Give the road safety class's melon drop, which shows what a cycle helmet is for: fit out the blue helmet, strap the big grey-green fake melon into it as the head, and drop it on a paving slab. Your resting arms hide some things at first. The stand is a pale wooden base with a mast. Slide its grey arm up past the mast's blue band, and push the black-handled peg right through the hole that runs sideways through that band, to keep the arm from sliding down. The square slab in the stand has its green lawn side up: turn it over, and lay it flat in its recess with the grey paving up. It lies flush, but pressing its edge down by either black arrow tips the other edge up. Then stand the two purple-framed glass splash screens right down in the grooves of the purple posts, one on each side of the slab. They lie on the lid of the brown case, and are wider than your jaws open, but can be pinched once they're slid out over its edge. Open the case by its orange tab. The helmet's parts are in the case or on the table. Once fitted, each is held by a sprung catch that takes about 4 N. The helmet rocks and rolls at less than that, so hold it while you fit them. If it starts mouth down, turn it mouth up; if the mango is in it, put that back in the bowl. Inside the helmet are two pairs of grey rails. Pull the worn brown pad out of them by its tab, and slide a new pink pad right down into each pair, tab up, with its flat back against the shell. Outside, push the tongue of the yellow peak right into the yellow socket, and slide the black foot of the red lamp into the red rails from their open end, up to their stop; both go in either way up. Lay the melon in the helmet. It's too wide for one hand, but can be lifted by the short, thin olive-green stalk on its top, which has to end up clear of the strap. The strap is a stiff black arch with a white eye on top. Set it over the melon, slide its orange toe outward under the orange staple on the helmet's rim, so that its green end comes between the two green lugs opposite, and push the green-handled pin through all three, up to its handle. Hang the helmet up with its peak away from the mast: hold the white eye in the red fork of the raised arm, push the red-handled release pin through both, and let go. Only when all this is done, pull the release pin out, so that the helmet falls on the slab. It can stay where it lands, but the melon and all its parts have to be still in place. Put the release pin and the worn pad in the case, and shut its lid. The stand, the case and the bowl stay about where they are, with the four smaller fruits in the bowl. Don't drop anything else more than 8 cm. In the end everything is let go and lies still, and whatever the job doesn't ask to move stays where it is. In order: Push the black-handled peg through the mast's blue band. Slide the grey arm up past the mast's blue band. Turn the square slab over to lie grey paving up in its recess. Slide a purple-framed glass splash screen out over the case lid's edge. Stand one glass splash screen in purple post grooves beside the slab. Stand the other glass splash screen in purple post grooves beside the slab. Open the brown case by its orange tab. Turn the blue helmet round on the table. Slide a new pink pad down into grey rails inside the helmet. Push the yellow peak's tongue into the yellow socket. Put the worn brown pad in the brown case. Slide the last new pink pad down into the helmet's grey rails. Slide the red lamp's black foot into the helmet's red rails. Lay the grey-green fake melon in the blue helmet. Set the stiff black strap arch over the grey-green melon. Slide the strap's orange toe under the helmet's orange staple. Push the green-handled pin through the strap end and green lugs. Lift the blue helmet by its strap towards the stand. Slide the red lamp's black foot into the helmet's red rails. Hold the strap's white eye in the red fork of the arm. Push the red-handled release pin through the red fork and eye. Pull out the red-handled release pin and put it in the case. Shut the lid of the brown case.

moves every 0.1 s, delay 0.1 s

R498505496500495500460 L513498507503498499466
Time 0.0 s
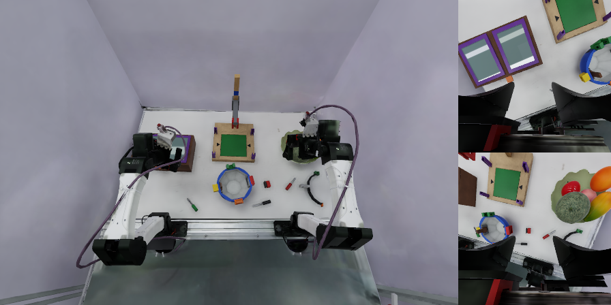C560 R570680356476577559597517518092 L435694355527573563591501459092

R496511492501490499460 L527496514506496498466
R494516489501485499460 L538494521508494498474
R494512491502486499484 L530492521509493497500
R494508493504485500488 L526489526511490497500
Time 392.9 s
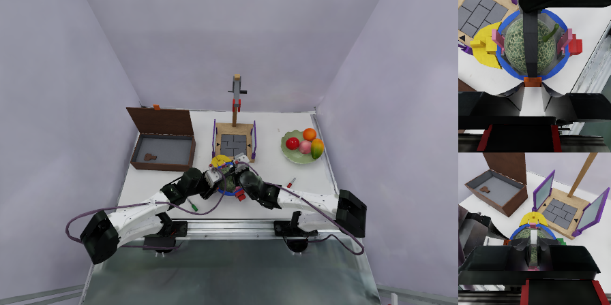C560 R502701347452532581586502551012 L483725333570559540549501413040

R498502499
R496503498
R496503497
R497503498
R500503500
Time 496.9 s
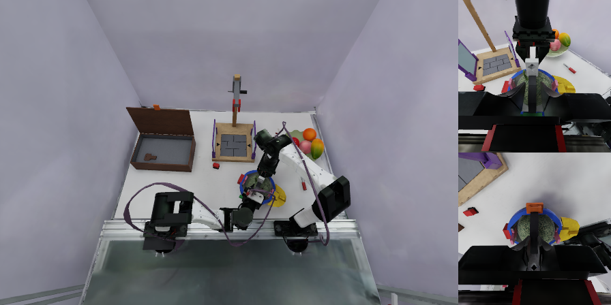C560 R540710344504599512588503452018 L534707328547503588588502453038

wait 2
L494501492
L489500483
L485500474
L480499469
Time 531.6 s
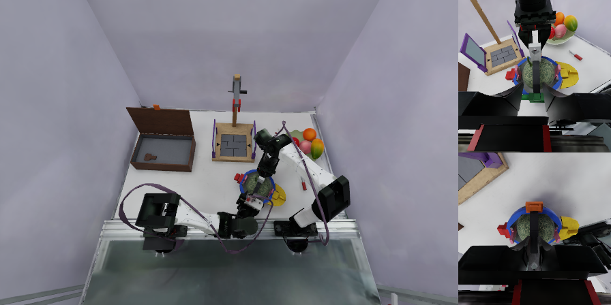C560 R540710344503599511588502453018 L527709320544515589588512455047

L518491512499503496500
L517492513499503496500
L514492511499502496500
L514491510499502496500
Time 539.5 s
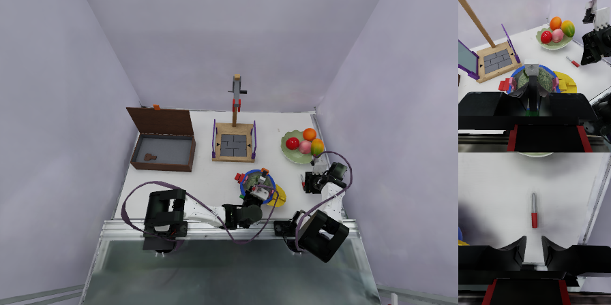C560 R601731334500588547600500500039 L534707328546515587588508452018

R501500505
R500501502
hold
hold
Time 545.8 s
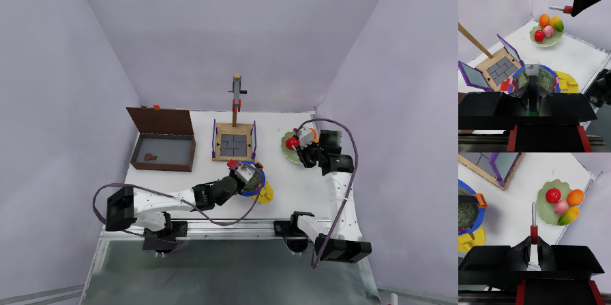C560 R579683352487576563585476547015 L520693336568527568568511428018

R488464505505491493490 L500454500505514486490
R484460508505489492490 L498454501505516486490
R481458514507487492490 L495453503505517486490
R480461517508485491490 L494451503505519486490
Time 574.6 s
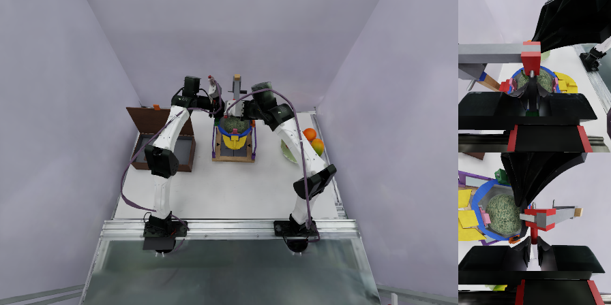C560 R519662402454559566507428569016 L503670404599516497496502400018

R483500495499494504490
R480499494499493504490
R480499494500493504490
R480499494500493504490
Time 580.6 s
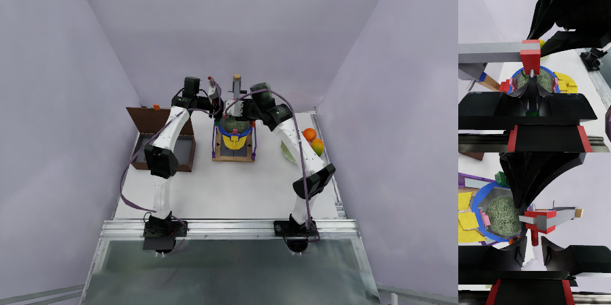C560 R518662402455560566508428569036 L503671404599515496496504400018

R501498500 L500503501
R501497500 L500503501
R500497501 L500503501
R500496501 L500503501
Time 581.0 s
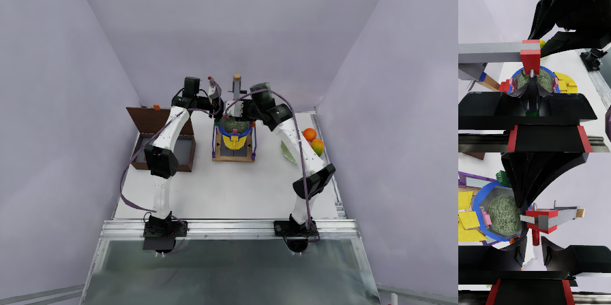C560 R518663402455560566507429570036 L503671404599515496496504400018

R500497501 L500503501
R500497501 L500503501
R500497501 L500503501
R500497501 L500503501
R500497501 L500503501
R500497501 L500503501
R500497501 L500503501
R500498500 L500503501
L500503501
L500503501
L500503501
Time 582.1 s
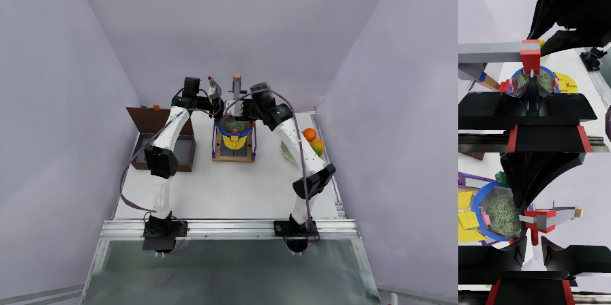C560 R518662402455559567507428569036 L503671404599515496496504400018

L500504501498500501522
L500505501498500501522
L500505501498500501521
L503503503
L507500503503501499500
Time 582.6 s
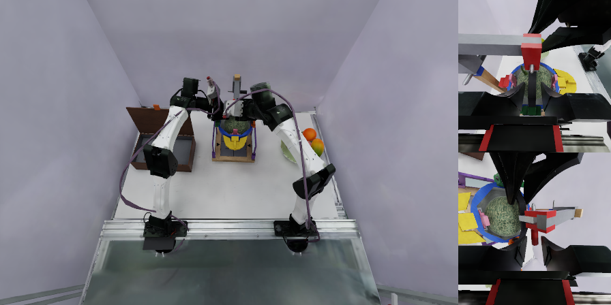C560 R518662402455559567507428569036 L501672403598518497497498400038

L509498503504502498500
L498497504505502498500
L488495504505502498500
L478494504504502498500
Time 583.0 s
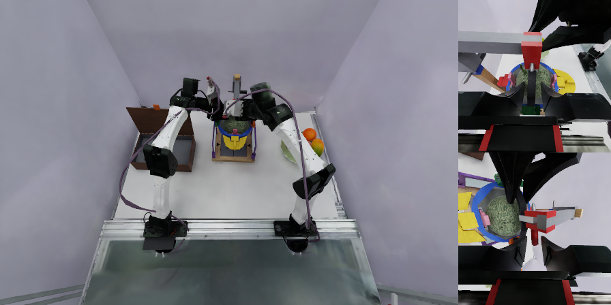C560 R518662402455559567507428569036 L501672403598518497498499400038

L470495502502502498500
L467498490498495500521
L467500477495489501521
L480500475495490501516
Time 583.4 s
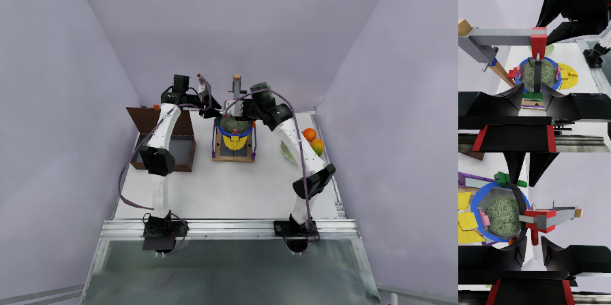C560 R518662402455559567507428569036 L490673405598520502503499400051

L479476478504486501500
L477466483508482502500
L480482486504484502500
L475486487501481503500
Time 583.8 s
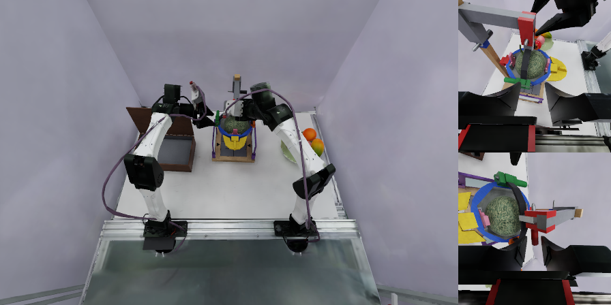C560 R518662402455559567507428569036 L483671395596524514516495401059

L473489488500479503500
L478497490498482502500
L474493487498480503500
L472488486500478503500
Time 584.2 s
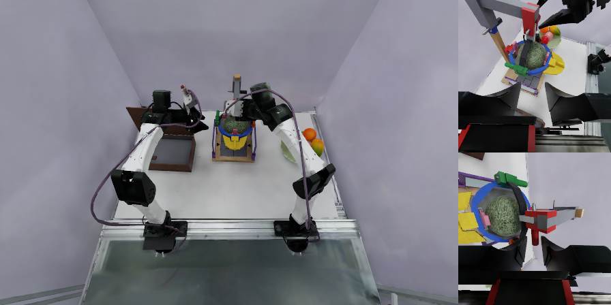C560 R518662402455560566507428569036 L475669389591528530533494406059

L477493488499482503500
L473493485499480503500
L471492484498478504500
L476500487496482503500
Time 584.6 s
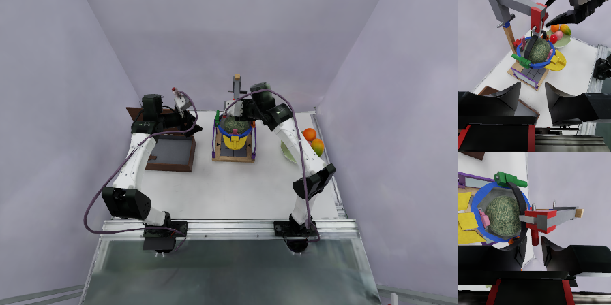C560 R518662402455560566507428569036 L467666384583532546549497413059

L472499484495480503500
L469499482495478503500
L475505485494481502500
L472504481494479503500
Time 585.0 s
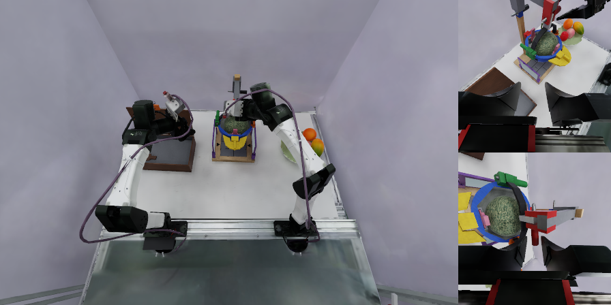C560 R518662402455560566507428569036 L459664378572537559564497423059

L469502480494477503500
L475506486494481502500
L471507484493479502500
L469508482492478502500
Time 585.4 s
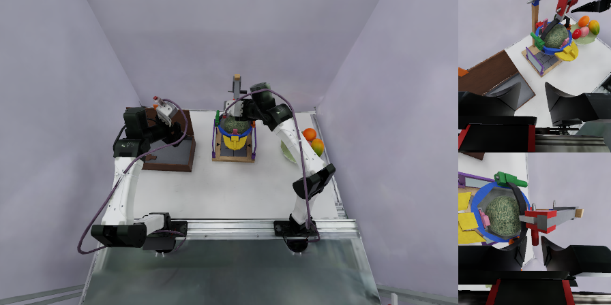C560 R518662402455560566507428569036 L451663372558542570577499436059

L462513479490474503500
L459514475489472503500
L458516475489471503500
L458519475488471503500
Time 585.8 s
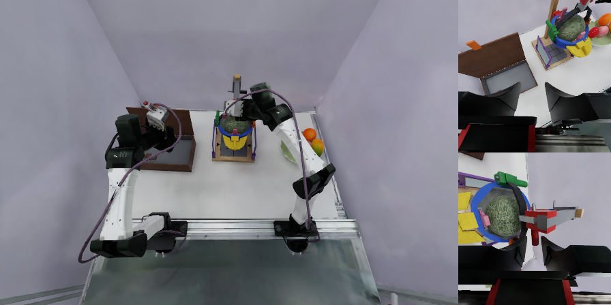C560 R518662402455560566507428569036 L440664364540549577589499455059

L458522476487471502500
L458524477486471502500
L461524478487473501500
L466522481488475501500
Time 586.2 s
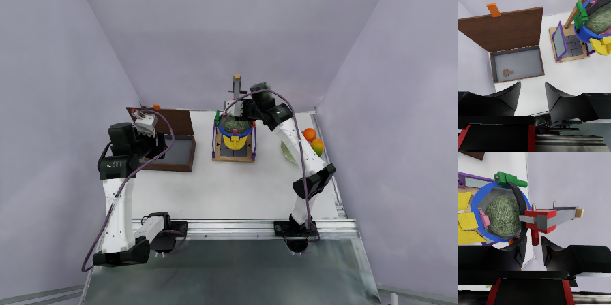C560 R518662402455560566507428569036 L429667356517559579598499479059

L471519484490479501500
L481513491494485500500
L484511493495487500500
L486509495497489500500
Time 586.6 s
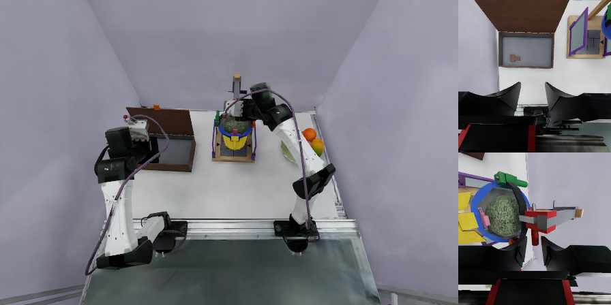C560 R518662402455560566507428569036 L421672350502567574600500497059

L486508496497489500500
L487508497498490500500
L489507498498491500500
L490507498499492500500
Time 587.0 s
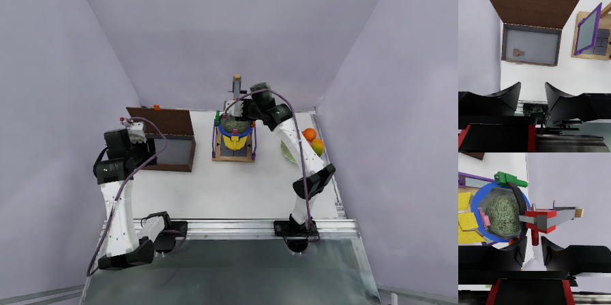C560 R518662402455560566507428569036 L418673348496570571600501504059

L490506498499492500500
L490506499499492500500
L492505501499493500500
L494504503500495499500
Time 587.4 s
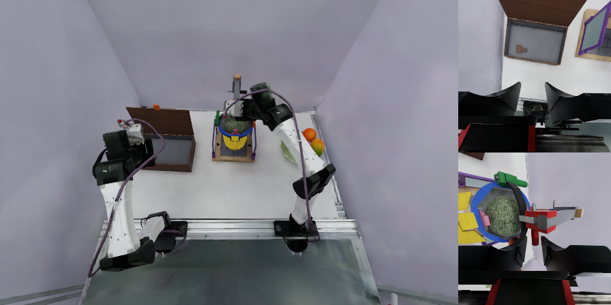C560 R518662402455560566507428569036 L416674346492572569600502509059

L496503504501496499500
L497503505501496499500
L498503506501497499500
L498503506
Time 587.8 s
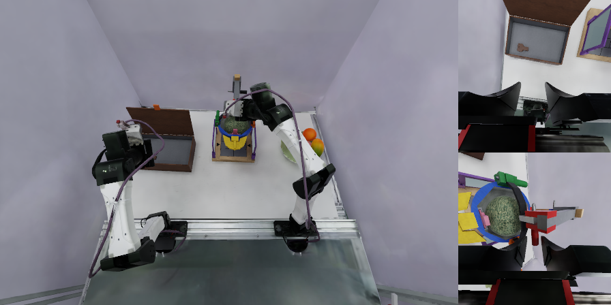C560 R518662402455560566507428569036 L415675345490572568599503512059

L499502506
L499500506
L499498506
L499498506
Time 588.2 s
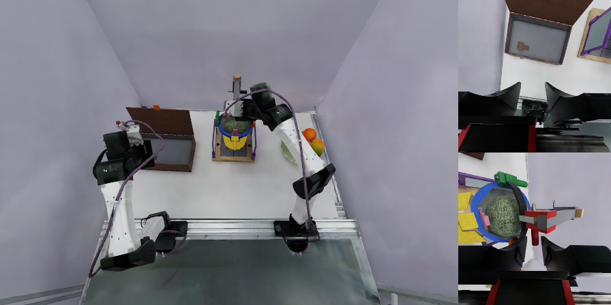C560 R518662402455560566507428569036 L414676345489573568599502514059

L499499504
L500499502
hold
hold
